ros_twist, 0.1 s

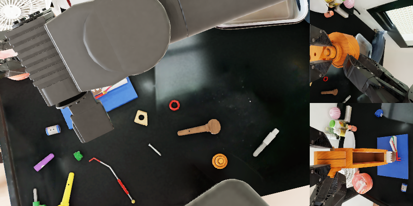R 461 55 365, 50 -1 -86, 2 100 0, 32. L 476 98 328, -3 -87 -49, -100 2 2, 29. Camera 190 1 928, 16 -8 -98, -46 -89 0

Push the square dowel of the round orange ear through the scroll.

right_twist: {linear: {x: 0.000, y: -0.004, z: 0.000}, angular: {x: 0.00, y: 0.00, z: 0.00}}
right_gripper: {position: 0.000}
left_twist: {linear: {x: 0.001, y: -0.005, z: 0.000}, angular: {x: 0.00, y: 0.00, z: 0.00}}
left_gripper: {position: 0.028}
